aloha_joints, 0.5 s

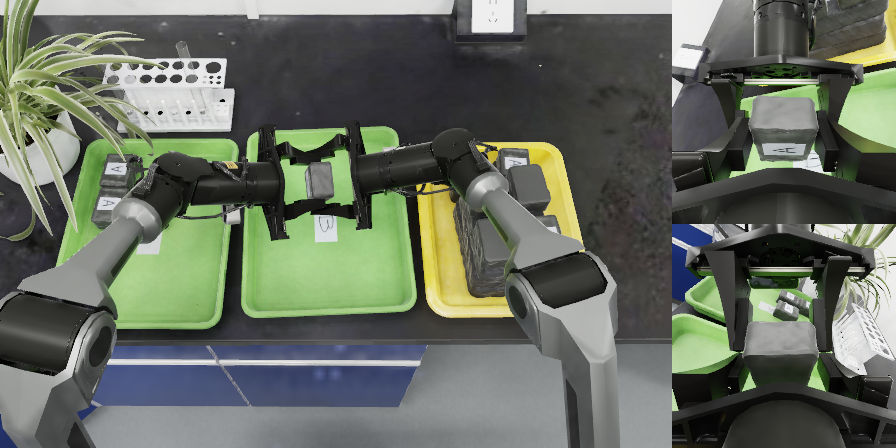R joints 19 135 -106 75 61 48, 452 50 149, 6 91 -41, 90 13 42, 71. L joints -12 111 -76 -73 46 -50, 434 53 180, 36 -77 -52, -90 -13 -42, 53. Camera -25 6 896, 48 1 -88, 2 -100 -1
[-0.209, 1.934, -1.335, -1.268, 0.801, -0.872, 0.61, 0.334, 2.359, -1.843, 1.301, 1.071, 0.839, 0.83]

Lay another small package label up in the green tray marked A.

[-0.147, 1.868, -1.276, -1.151, 0.797, -0.795, 0.14, 0.264, 2.242, -1.732, 1.220, 1.102, 0.787, 0.83]
